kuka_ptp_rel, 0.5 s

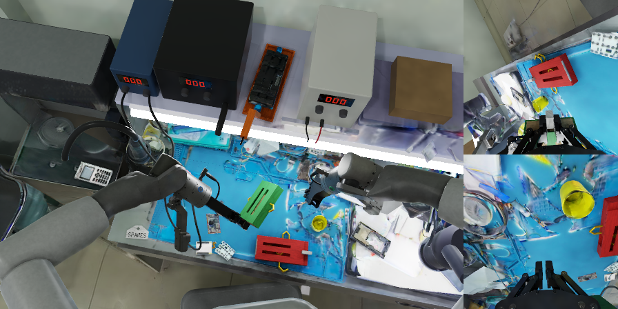R joints 100 51 -128 -103 -110 -40 -18, 396 -184 147, 10 24 -97, -92 40 0, 5. L joints -77 35 105 -82 74 -55 27, 326 -6 171, -38 -68 -63, 47 44 -76, 10. Camera 127 42 1163, 37 -3 -93, -8 -100 0

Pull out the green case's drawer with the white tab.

R: PTP_REL {A1 -0.06, A2 0.23, A3 -0.01, A4 -0.07, A5 -0.11, A6 -0.07, A7 -0.14}
R: GRIP(5.1)
L: PTP_REL {A1 -10.54, A2 -14.91, A3 9.21, A4 -0.20, A5 10.98, A6 -0.92, A7 -8.21}
L: GRIP(0.0)
